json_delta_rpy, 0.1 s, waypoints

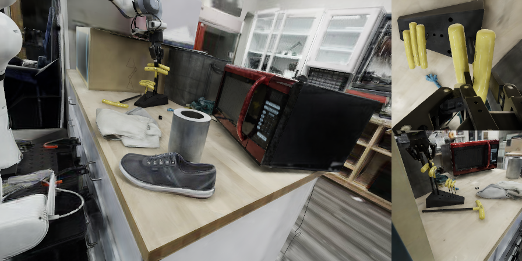R 638 347 206, 12 -18 -98, 79 61 -2, 29. Camera 139 -658 297, 61 71 -36, 79 -58 19

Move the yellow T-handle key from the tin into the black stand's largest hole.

{"arm": {"position": {"x": 2.0, "y": -3.6, "z": 4.1}, "rotation": {"roll": -0.4, "pitch": 0.2, "yaw": -0.2}}}
